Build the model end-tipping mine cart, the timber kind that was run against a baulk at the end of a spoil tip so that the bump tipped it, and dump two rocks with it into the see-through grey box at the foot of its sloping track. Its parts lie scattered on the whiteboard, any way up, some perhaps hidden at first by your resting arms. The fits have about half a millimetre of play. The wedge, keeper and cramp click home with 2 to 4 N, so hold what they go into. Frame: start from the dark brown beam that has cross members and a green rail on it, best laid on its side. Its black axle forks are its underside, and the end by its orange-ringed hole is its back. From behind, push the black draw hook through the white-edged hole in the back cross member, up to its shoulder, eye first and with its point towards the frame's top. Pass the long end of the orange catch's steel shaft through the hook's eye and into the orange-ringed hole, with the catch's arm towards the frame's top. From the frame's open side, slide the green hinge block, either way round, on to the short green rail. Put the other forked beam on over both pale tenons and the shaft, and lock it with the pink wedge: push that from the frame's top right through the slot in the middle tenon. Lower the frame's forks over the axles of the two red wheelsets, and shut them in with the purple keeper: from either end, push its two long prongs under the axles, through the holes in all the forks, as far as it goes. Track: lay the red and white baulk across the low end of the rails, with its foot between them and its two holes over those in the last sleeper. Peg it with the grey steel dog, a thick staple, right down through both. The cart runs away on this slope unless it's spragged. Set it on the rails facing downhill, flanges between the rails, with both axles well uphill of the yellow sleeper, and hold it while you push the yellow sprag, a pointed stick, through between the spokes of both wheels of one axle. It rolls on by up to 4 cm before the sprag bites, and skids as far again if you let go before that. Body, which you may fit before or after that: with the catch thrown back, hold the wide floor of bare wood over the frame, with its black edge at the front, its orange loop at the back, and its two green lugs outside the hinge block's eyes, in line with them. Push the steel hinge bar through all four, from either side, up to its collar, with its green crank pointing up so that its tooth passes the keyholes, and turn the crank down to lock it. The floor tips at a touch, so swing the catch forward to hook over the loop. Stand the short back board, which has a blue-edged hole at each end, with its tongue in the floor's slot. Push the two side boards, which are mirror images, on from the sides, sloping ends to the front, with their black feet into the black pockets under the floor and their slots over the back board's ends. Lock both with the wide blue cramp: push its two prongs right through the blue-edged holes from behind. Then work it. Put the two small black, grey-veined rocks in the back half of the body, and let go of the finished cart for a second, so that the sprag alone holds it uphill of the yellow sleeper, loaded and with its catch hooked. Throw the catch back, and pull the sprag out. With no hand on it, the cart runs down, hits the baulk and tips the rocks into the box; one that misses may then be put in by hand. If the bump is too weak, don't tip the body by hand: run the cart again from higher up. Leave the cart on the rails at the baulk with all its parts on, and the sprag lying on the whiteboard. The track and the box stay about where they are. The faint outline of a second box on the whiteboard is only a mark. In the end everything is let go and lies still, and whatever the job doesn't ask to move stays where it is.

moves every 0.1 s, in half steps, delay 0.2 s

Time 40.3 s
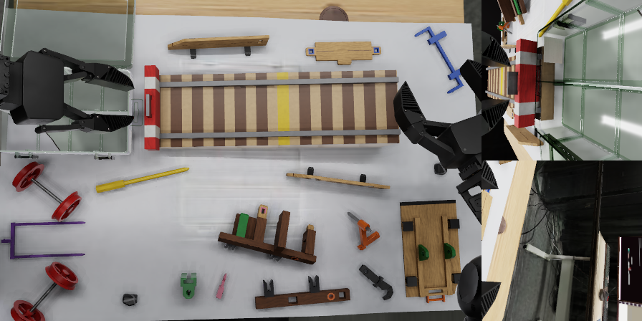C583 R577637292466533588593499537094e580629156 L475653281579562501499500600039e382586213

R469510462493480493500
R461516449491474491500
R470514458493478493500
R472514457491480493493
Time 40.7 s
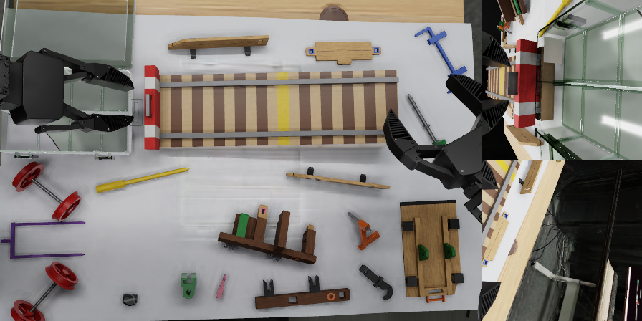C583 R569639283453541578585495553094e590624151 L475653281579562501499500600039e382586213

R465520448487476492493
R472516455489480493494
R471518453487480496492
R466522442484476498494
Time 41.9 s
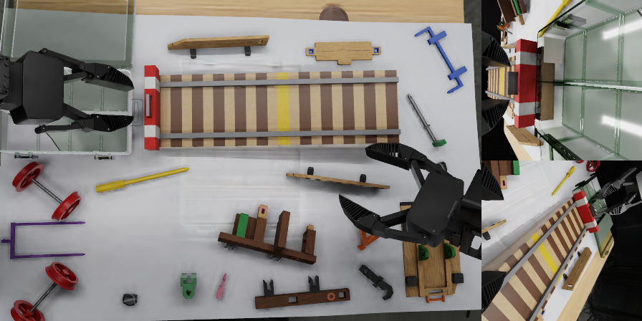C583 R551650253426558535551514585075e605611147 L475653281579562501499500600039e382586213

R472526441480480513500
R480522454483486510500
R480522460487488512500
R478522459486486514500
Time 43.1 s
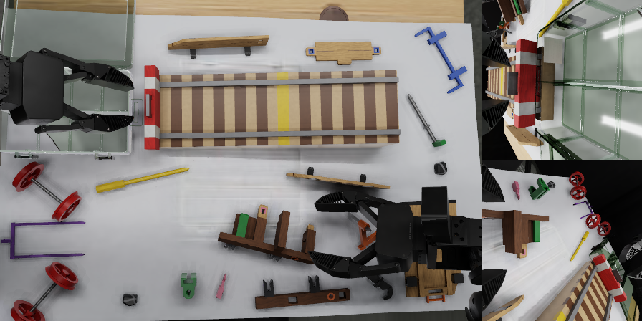C583 R539660233412548504526540588074e607610149 L475653281579562501499500600039e382586213

R487508494498498502500
R489506495498498502500
R494504497
hold
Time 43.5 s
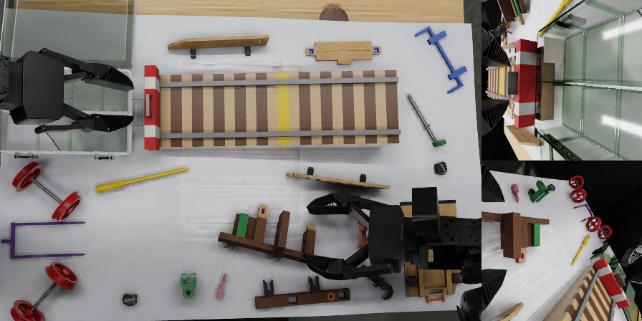C583 R537661232411546502524542588074e607611149 L475653281579562501499500600039e382586213

hold
hold
R488508502498498502500
R478512501
R476512501
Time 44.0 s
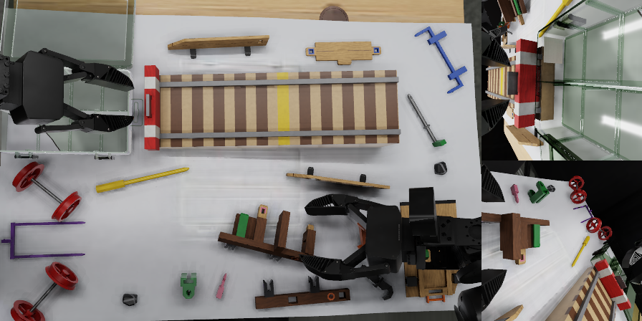C583 R536662232411546502523542587074e606611150 L475653281579562501499500600039e382586213

R486506502
R488506502
R488506502
R486508500
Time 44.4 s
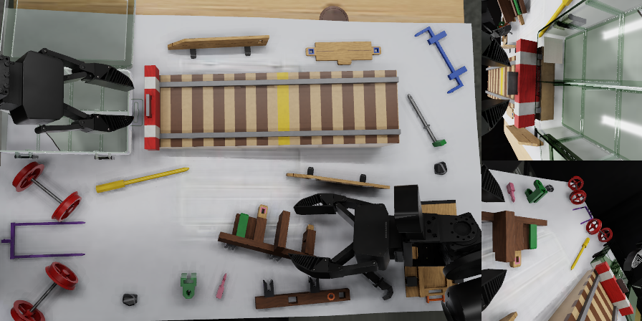C583 R532663233411545501523543588074e605613151 L475653281579562501499500600039e382586213

R486508500
R486506500
R490504499
R494504501
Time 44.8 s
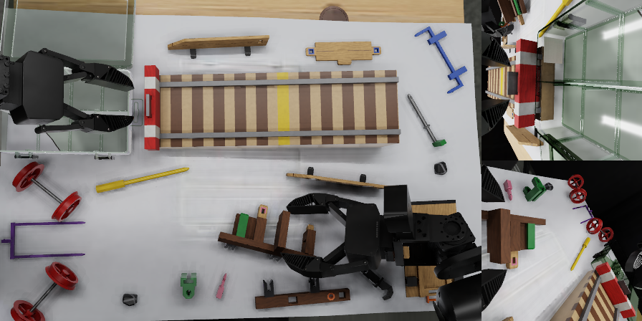C583 R530665232411545501523543587074e604614151 L475653281579562501499500600039e382586213

R496502501498500500460
R498502502498500500460
R500500502500500500460
R500500500500500500460
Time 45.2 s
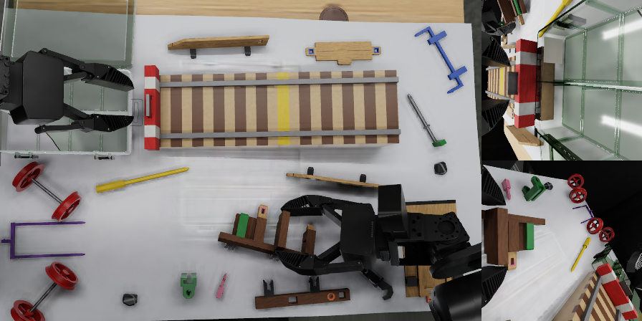C583 R529665232411545501523543587060e604614152 L475653281579562501499500600039e382586213

R500500500500500500460
R500500500500500500460
hold
hold
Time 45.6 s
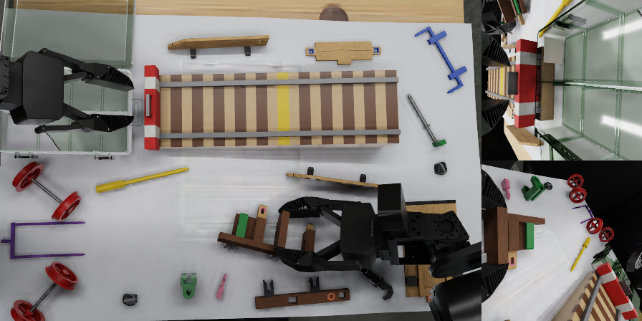C583 R529665233411545501523543587060e604614152 L475653281579562501499500600039e381585213

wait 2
R500486500 L488480498492492499500
R500472500 L475458497484484500500
R498448502506498501490 L476452501480476501500
R496434503510498501490 L486458500478474499500
R488426504522496501490 L489470495476474499500
R483426506532494500490 L490474497476474501500
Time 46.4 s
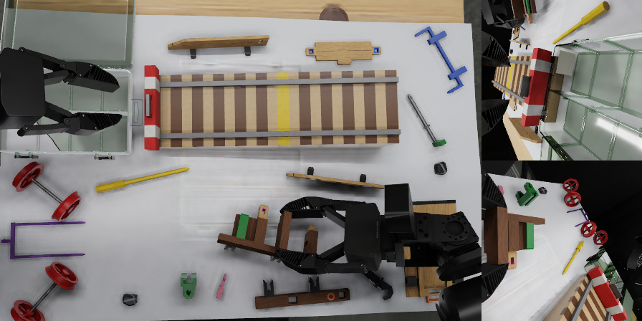C583 R528657233411545501522541589060e605613151 L471645279579561503484516597039e379582211

R488452502522496499490 L494482499486484502500
R486462504524496501490 L494482501486484500500
R481458507532494500490 L494482497478476499500
R475456506534494499490 L492480497476472499500
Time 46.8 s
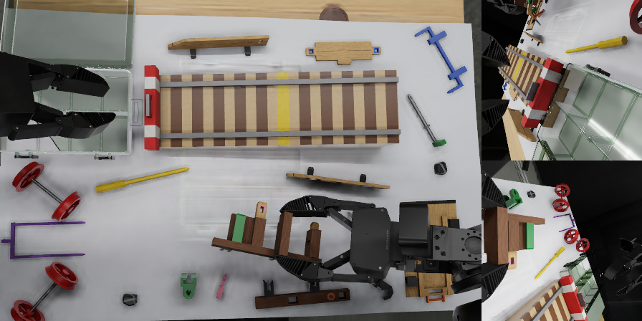C583 R525646234411544507519523596060e605611148 L470642278578562505469531590039e377579210

R475460508536494499490 L494480497473472498500
R475468506536494499490 L493482495473472498500
R474472504536492497490 L492484499476472499500
R472476504536492497490 L492484499476472499500
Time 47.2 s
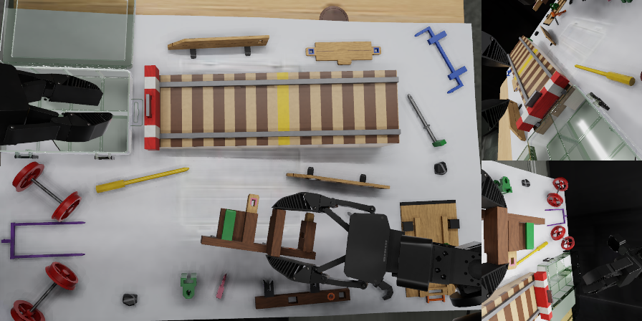C583 R521638236411543514514496599060e605611146 L469638276578562509453549574039e377578209

R472478504536494497490 L492484497473472498500
R472484504534494497490 L492486497473472496500
R472486504534494495490 L492490497473474498500
R475490506536494495490 L493494495473474498500
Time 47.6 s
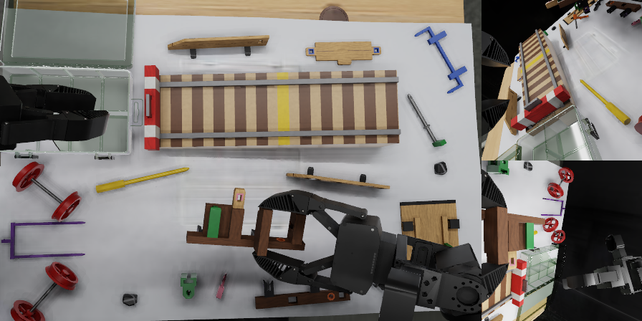C583 R515634238411541521509470595060e604611145 L469634274578562512442563552039e376577208

R475492506536494495490 L493492495473472496500
R475498508533494493490 L493494493471472496500
R473498508535494493490 L493496491471472496500
R475502508535496491490 L495496493473474496500
